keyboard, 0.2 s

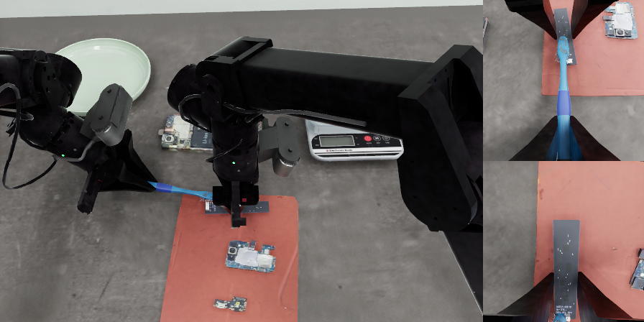R -11 597 406, 0 100 -2, 3 -2 -100, 19. L -134 563 417, 70 72 -5, -8 1 -100, 10. Camera 612, 0 78 63, 100 0 0

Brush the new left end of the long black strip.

R> f1 w1 x4 L> j1 x10
